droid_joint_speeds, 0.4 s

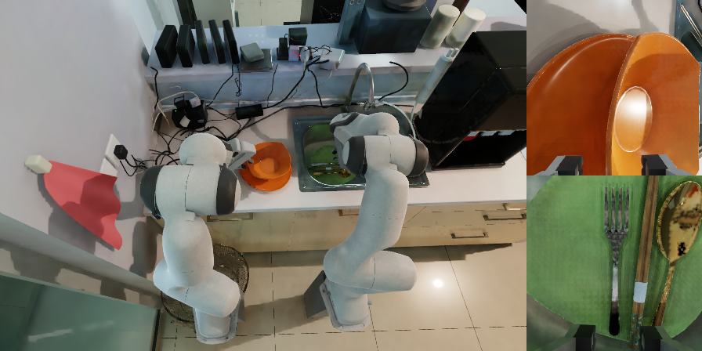R joints -12 40 -1 -109 40 138 92, 594 -341 -51, 5 42 -91, -100 5 -3, 28. L joints -27 16 19 -131 -73 130 88, 511 90 70, 7 -68 -73, 8 -73 68, 36. Camera -143 48 1095, 50 -2 -87, -9 -100 -2

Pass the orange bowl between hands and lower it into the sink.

[0.00, -0.33, -0.06, -0.26, -0.04, -0.09, 0.02, 0.64, 0.00, 0.04, -0.02, 0.01, -0.04, 0.02, 0.02, 0.54]
